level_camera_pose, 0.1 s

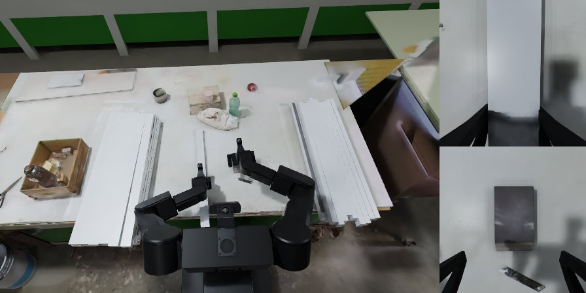R 90 1168 674, -7 91 42, 99 0 16, 97. L -118 1261 574, -3 93 38, 100 0 9, 45. Camera 1273, -1 84 55, 100 2 0
R523792418493591542599500516097 L471815393497593538600500509045

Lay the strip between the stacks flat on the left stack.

R523792418493591542599500516098 L470810395496593538600500510000
